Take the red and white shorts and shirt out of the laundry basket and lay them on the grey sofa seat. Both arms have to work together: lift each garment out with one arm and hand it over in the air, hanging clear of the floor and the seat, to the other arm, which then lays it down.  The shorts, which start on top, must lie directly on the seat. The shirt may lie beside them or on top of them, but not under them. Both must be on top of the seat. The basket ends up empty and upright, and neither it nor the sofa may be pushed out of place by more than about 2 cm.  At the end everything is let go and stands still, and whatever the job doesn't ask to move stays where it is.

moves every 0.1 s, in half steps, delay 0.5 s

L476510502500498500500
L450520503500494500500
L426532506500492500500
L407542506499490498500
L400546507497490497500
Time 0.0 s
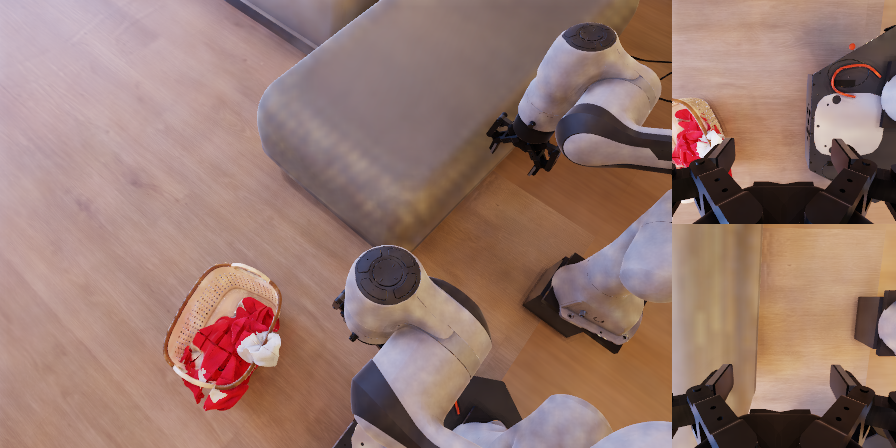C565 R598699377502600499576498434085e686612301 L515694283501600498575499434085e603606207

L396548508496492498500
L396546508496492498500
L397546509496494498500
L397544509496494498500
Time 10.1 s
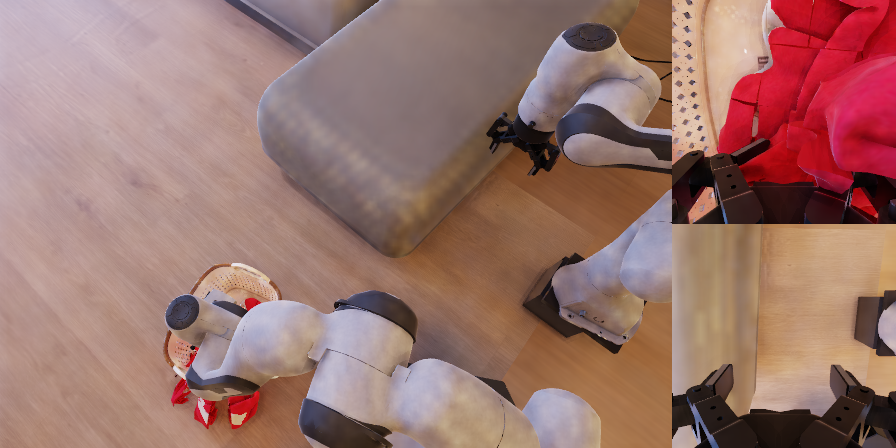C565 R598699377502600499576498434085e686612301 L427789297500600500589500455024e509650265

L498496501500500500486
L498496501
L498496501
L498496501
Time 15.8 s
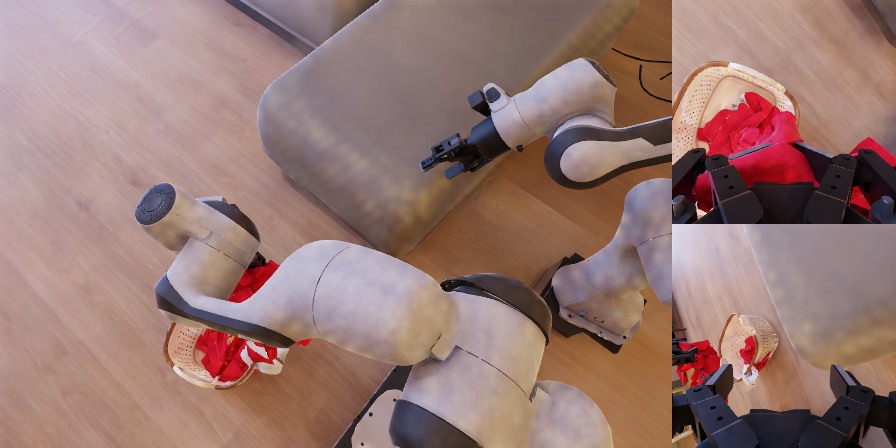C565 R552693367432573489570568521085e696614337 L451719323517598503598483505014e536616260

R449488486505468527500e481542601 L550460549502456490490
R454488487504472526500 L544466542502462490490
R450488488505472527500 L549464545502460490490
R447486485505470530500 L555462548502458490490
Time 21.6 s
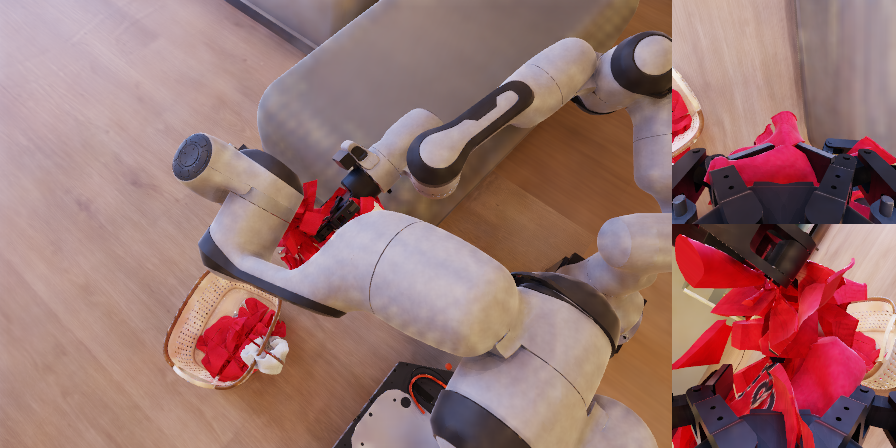C565 R489701336428531438482578560083e638657397 L475701349527594522573466559014e547610259

R493498514500508500460 L506498498
R494498511500506500463 L507498496
R495496510500506500472 L512502495
R495494504498504501481 L513504494
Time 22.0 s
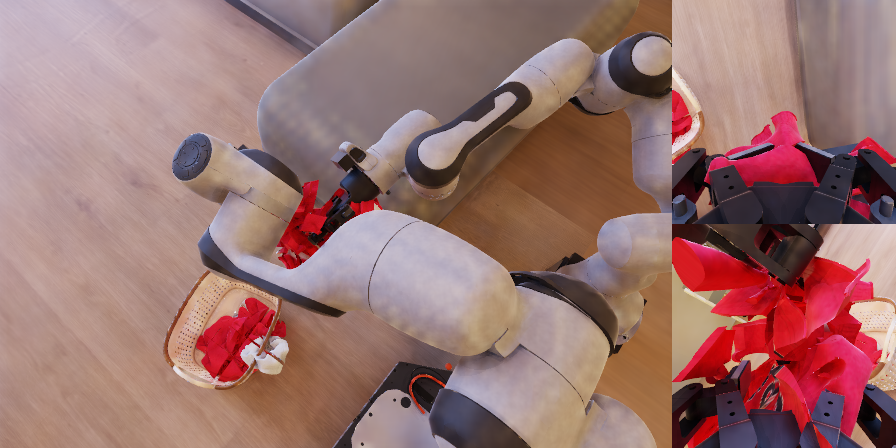C565 R488701335428531438482578560046e637657397 L475701349526594522573466559014e546610260

R497494503498502501487 L513504494
R497492500498500501487 L513504494
R497492500498500501487 L513504494
R496492501 L513504494
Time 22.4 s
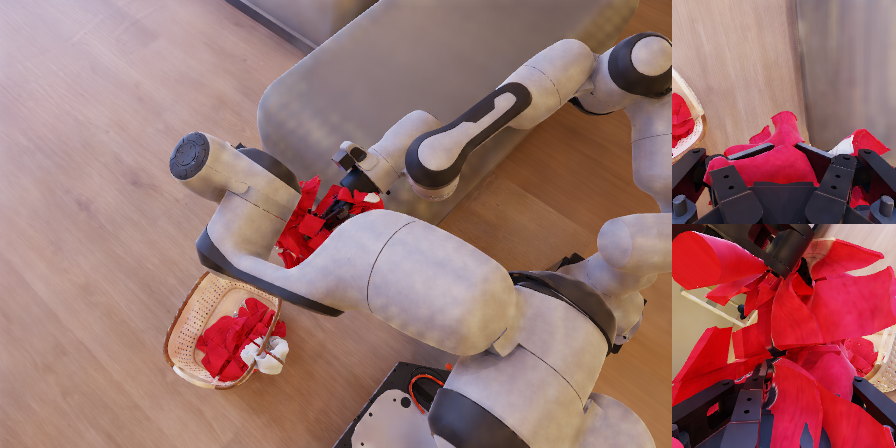C565 R488702336427531439483578561016e637657397 L473701349525594522574466559014e546610260

R496492501 L513504494
R496492501 L513504494
R496492501 L513504494
R496492501 L513504494
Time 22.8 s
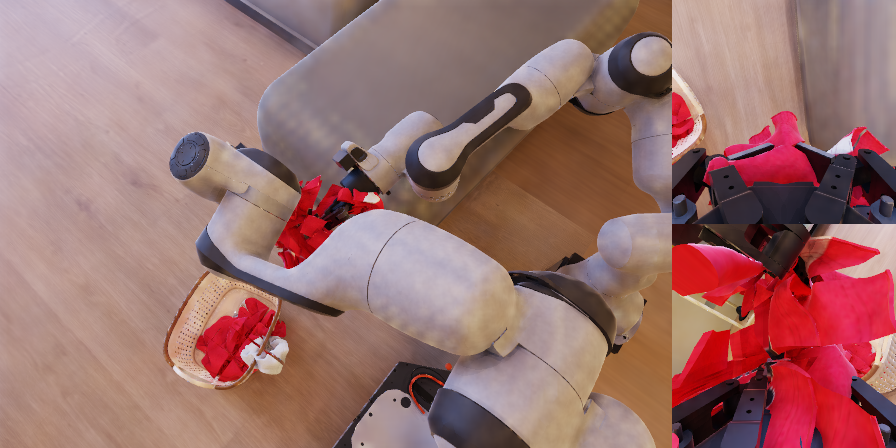C565 R488702336426532440484578561013e637657397 L474701349526594522573466559013e546610260

R496492501 L512504495
R496492501 L512504495
R496492501 L512504495
R496492501 L512504495
R496492501 L512504495
R496492501 L512504495
R496492501 L512504495
R496492501 L512504495
R496492501 L512504495
R496492501 L512504495
R497492503 L512504495
R497492503 L512504495
R496492501 L512504495497500497540
R496492501 L512504495497500497540
R497492503 L512504495497500497540
R497494503 L515504495497500497540
R497494503 L516504497497500497540
R497494503 L517506498497500497540
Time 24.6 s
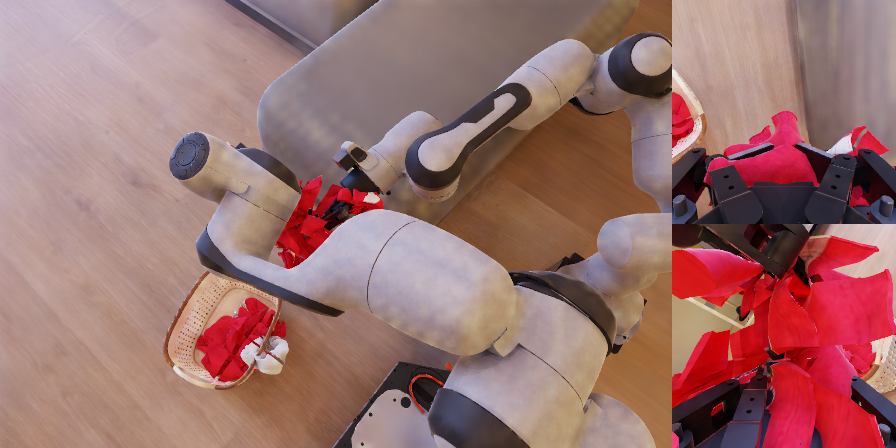C565 R488702336426531440484578561013e637657397 L474701349526594522573466559014e546610260

R497496503 L517506498497500497537
R497496503 L517506498497500497528
L516506497497500497519
L516506497497500497511
